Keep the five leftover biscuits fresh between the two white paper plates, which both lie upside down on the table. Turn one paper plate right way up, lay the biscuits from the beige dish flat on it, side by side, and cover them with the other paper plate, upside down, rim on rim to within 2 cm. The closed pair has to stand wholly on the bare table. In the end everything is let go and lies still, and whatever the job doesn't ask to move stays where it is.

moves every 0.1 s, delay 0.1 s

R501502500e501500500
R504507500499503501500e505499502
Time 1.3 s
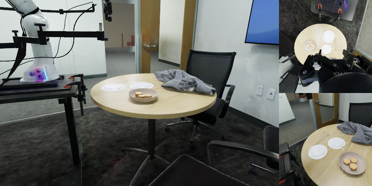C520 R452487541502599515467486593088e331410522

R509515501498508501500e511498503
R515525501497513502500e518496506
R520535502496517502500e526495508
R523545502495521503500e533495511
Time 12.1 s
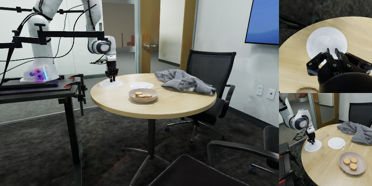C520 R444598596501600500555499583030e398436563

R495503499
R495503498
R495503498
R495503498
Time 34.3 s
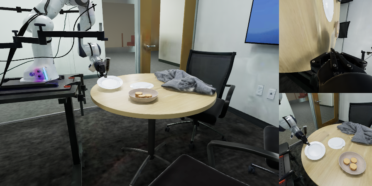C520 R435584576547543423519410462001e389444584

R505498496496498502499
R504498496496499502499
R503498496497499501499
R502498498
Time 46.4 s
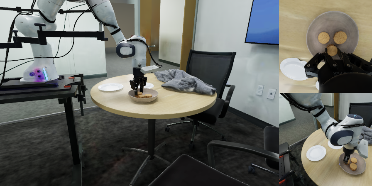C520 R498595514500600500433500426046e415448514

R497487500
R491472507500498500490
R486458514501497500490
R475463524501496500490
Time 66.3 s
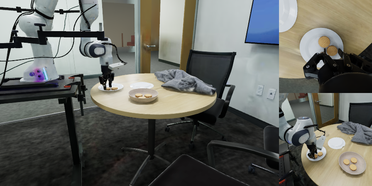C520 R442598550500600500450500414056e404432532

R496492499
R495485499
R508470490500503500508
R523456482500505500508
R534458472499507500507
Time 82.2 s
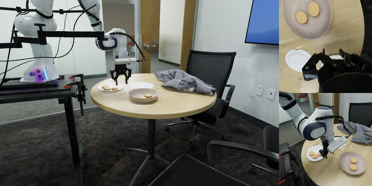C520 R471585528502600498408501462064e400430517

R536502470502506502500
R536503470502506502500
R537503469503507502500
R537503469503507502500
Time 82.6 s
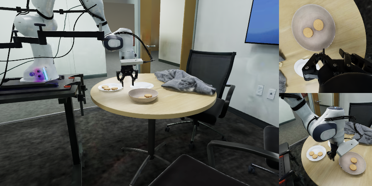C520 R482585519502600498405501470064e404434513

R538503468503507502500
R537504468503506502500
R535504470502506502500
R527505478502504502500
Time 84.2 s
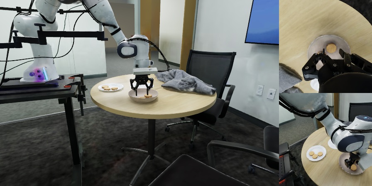C520 R503594500502600499401502487064e414451505

hold
hold
hold
hold
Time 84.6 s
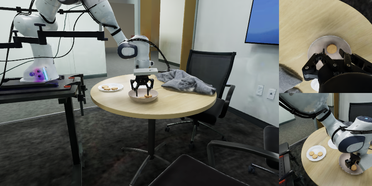C520 R504594500502600499401502487064e414452504

hold
hold
hold
hold
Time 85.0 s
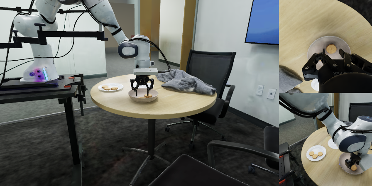C520 R503594500500600499401500488064e414452504

hold
R504508499
R508515497
R507517497
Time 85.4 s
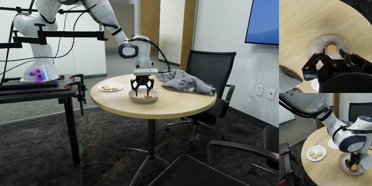C520 R504594500500600500401500488064e415453504

R505517497
R502512498
R500506498
R500501498
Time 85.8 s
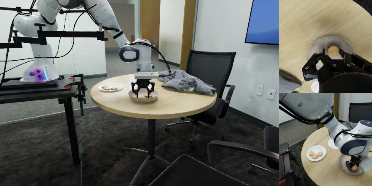C520 R504599500499600501401499489064e416457504

R499498498
R498497498
R497496498
R497496498499499499460
R497497498499499499460
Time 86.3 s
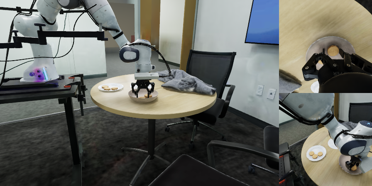C520 R504599500499600501401499489063e416457504

R497497498499499499460
R497496498499499499460
R497497498499499499460
R497497498499499499460
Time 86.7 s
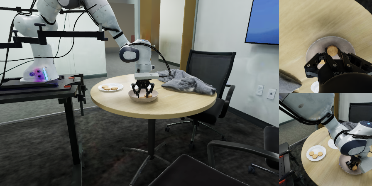C520 R504599500499600501401499489046e416457504

R497497498499499499460
R497497498
R498497499
R499497500
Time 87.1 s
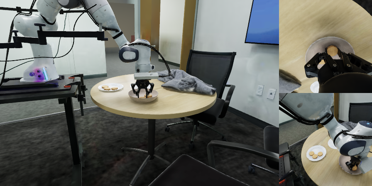C520 R504599500500600500401500488046e416457504

R500498500
R498493500
R496488500
R496467503500502500490
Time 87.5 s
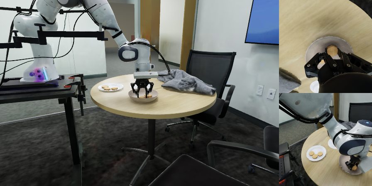C520 R503598500500600500401500487046e415455504

R496448506500503500490
R487452517501504501490
R476464530501505502490
R465479540502506502490
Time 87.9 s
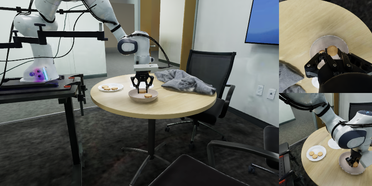C520 R503587501502600498401502487046e412448506

R470492533502506502490
R471497534502506501490
R472499534502506501490
R471499538502506500490
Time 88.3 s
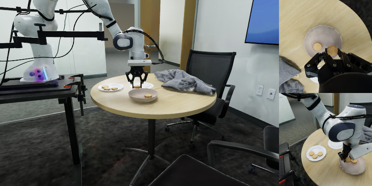C520 R494584510500600499401500490046e408440510

R478497531502505500490
R477498532501505500490
R476498533501505500490
R473500538501505500490
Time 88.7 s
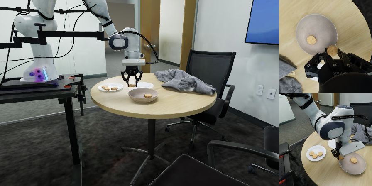C520 R487584519500600499400499492046e406436513

R480500530501505500490
R479500531500505500490
R479501532500505499490
R475502536500505499490
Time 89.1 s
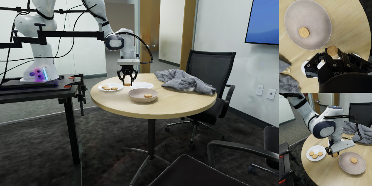C520 R479585529499600500400499495046e404434517

R481502528500504499490
R480502528499504500490
R480502528499504499490
R477503533499505499490
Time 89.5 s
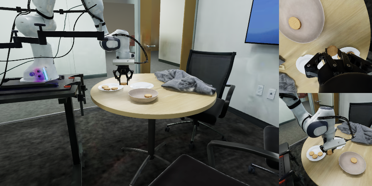C520 R471587538499600501400499497046e403432521

R482502526499504499490
R481502528499504499490
R481502529499504499490
R478503533499505499490
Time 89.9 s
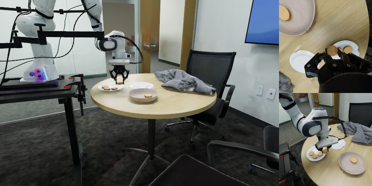C520 R464589547499600500400499499046e403431526

R483502526500504500490
R482502528500504500490
R482502529500505499490
R480503531499505499490
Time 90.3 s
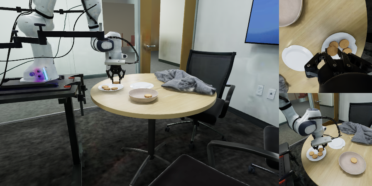C520 R456590556499600501400499501046e402430531

R483502527499504499490
R486503525499504499490
R490503521499504499490
R492504517500503499490
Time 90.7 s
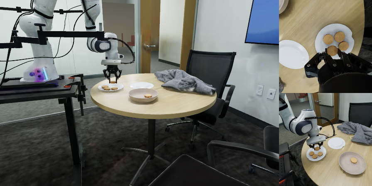C520 R450592564499600500400499504046e401430536

R494504516500503499490
R496504513
R498504511500503500490
R499504511
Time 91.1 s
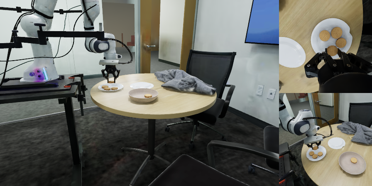C520 R446592568500600500400500505046e401430540

R500504511
R500505511
R499505511
R501505509
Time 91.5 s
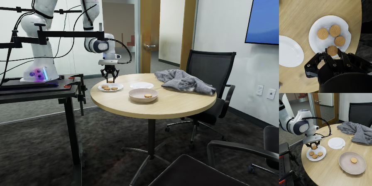C520 R444593570499600500400499505046e401430541

R503505507
R505505505
R505504504
R505504504
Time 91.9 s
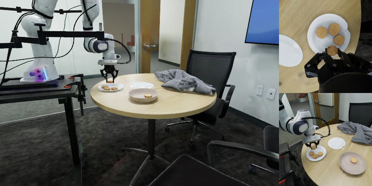C520 R443593571499600500400499505046e401430542

R505504504
R505504504
R505504504
R505504503
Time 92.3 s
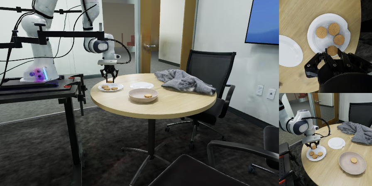C520 R444593571500600500400499507046e401430542

R504503502
R502502501
hold
hold
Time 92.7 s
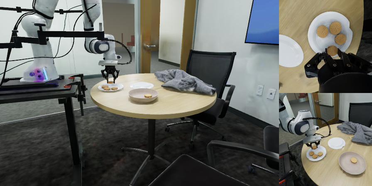C520 R445594572500600500400500507046e402431542

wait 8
R500504500
R501509501
R500512500
R499515499
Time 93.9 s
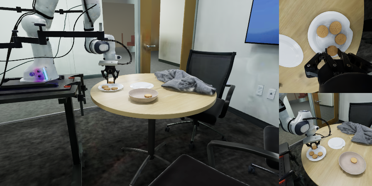C520 R445595572499600500400499507046e402431543

R499513498
R499511498
R500507499500501499514
R501505500500501499510
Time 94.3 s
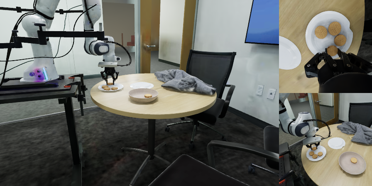C520 R443597571499600500400499507046e404433544

R502504501500501499510
R502504501
R502504500
R502503500
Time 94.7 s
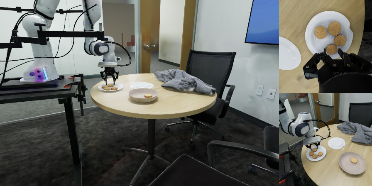C520 R443597571499600499400499507056e404433544

R502503500
R501503501
R501502501
hold
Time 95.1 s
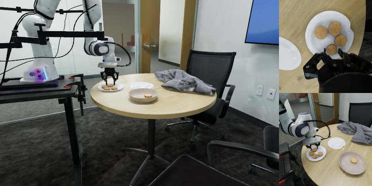C520 R444598571500600500400500508056e404433545

hold
R498493499
R496486498
R507470488500504500508
R519455478500508500508
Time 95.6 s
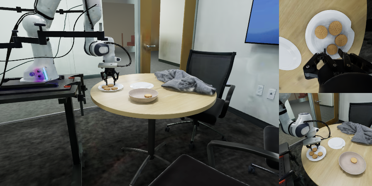C520 R444598572500600500400500508057e404433544

R527456468500511501506
R532462461499511501500
R531474462499509501500
R530485465500508502500
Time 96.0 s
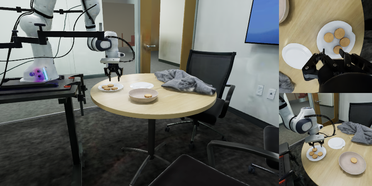C520 R454588564502600500402502519064e400428537

R529492469501508503500
R530495470501508503500
R532498471501508503500
R533501471501508503500
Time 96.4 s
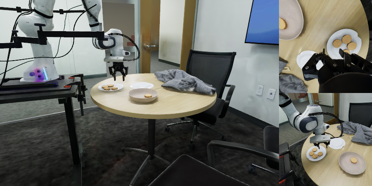C520 R464585553503600499404503529063e400428531

R534502472502508503500
R535502472502508503500
R535502471502508504500
R535502471502507504500
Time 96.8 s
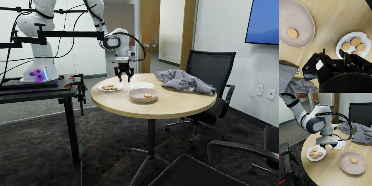C520 R475585544503600498408503538063e403431527

R536502471502507503500
R536502472503507503500
R536503472503508503500
R536503471503508503500
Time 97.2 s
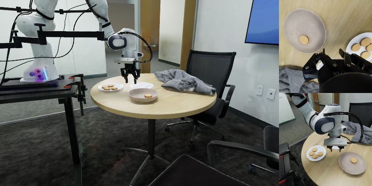C520 R486585534502600498411503546063e407435523

R537503471503508503500
R536503471503508503500
R537503471503508503500
R537504471503508503500
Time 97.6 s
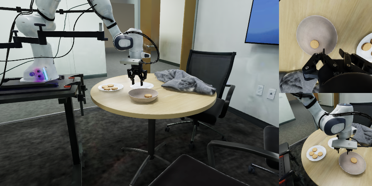C520 R497585525502600497416503554063e411440520

R535504474503507502500
R527504481503505502500
R520510487504505502500
R514514492504505503500
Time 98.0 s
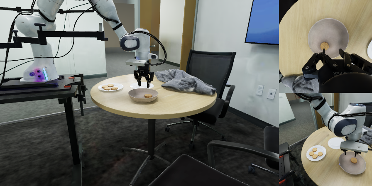C520 R507586517502600497420504560063e414446517

R511517494504505503500
R509516495503505503500
R508514496503504502500
R506510497503504502500
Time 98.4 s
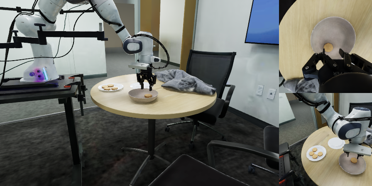C520 R511590514502600497423503563063e417451516

R505508498503504502500
R505507498503504502500
R504507498503504502500
R503506499503503503500
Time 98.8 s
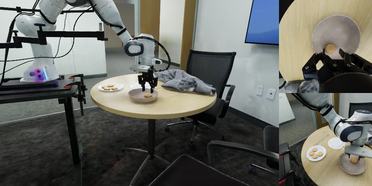C520 R513593512502600497424503565063e419455516

R502504500503503503500
R500502502503502503500
R499500502503502502500
R498499503503501502500
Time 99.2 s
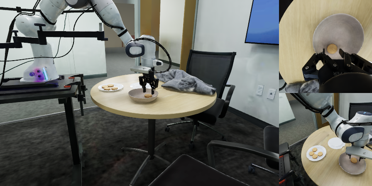C520 R514594512502600497425503566063e420457516

R498499503503501502500
R498499502503501502500
R499499502
hold
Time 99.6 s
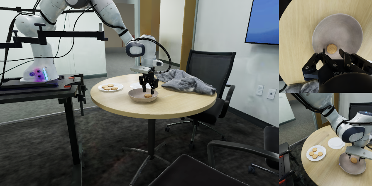C520 R513594512500600499427501568063e420457515

hold
hold
hold
hold
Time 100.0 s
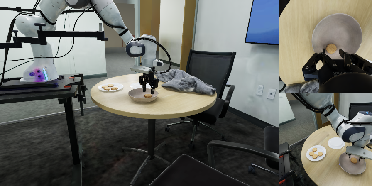C520 R513594512500600500426500568063e420457515

hold
hold
hold
hold
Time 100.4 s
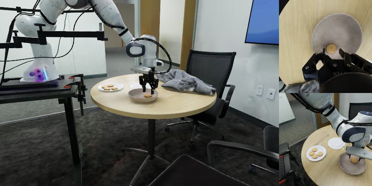C520 R513594512500600500426499567063e420457515

hold
R503507499
R506515498
R505517499
R504518499
R502512499
R501506499
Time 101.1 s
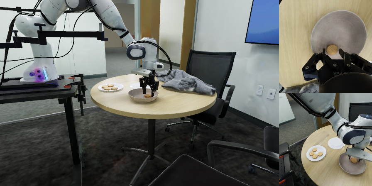C520 R514598512499600501426499568063e421460515

R501501499
R500499499
R499498499
R498498499
R498498499499499499460
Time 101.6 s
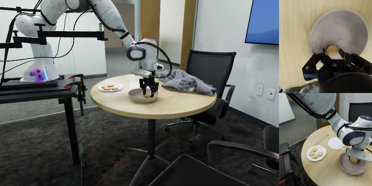C520 R513599512499600501426498568063e421461514

R498498499499499499460
R498498499499499499460
R498498499499499499460
R498498499499500499460
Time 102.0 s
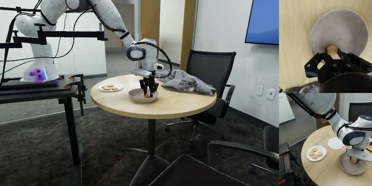C520 R513599512499600501426498567046e421461514

R498498499499500499460
R498498499499500499460
R498498499
R497498499
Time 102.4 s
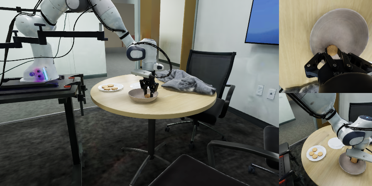C520 R514599512499600501426499567046e421461514

R497498499
R498498498
R497492498
R496486498
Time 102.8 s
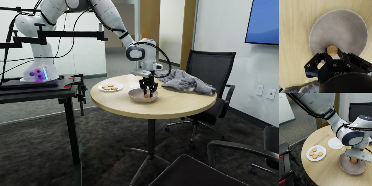C520 R513599513500600501426499567046e421460515

R497468500499493500490
R498452501499485500490
R488454512500479500490
R476462523501477502490
